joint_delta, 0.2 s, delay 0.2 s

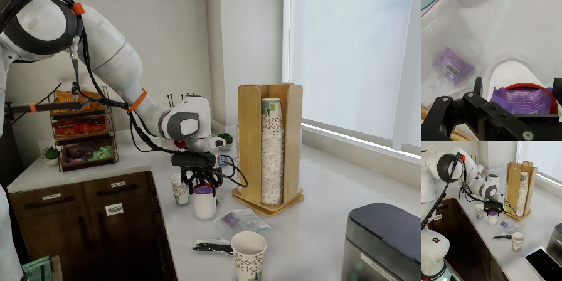R joints 18 16 -8 -124 3 141 -31, 555 99 106, -1 -1 -100, -62 78 0, 82. Camera 154 -568 527, 54 80 -28, 82 -57 -6

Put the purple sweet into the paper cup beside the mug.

R498493501488508506495501
